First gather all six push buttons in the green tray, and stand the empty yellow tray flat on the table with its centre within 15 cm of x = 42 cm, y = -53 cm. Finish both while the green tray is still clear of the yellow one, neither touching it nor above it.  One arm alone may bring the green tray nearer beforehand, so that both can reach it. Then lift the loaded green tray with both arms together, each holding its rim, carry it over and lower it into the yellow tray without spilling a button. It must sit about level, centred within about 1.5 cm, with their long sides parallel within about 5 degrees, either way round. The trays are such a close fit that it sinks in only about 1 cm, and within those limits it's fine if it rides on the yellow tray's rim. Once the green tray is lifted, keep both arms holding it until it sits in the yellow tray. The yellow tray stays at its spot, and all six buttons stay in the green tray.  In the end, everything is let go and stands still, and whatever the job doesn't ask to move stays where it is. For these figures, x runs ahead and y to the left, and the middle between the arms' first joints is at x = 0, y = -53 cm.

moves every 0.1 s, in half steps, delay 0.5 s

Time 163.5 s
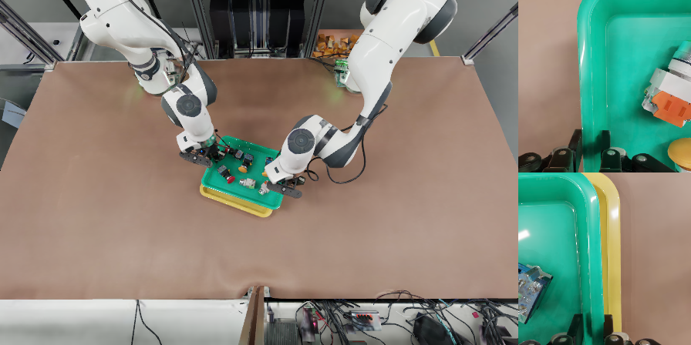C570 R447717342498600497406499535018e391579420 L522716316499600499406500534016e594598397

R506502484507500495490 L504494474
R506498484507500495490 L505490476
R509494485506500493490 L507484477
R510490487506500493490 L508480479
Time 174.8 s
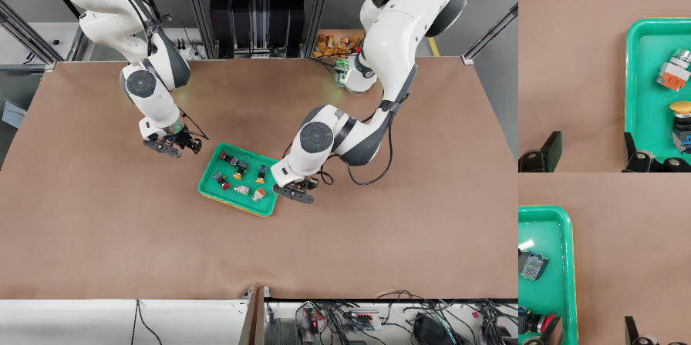C570 R429693344500600500407500536053e377568435 L526693307500600500407500536051e597594399

hold
hold
hold
hold
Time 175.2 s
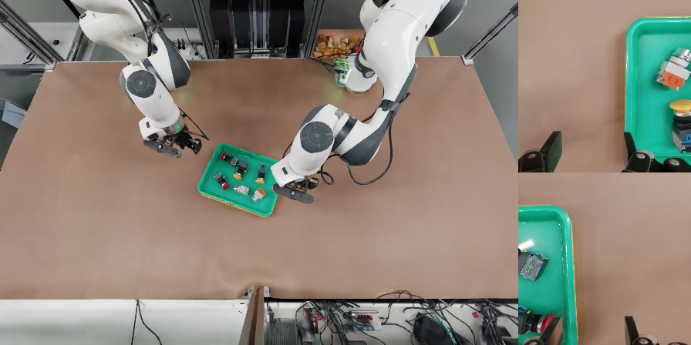C570 R429693344500600500407500536053e377568435 L526693307500600500407500536051e597594399

done
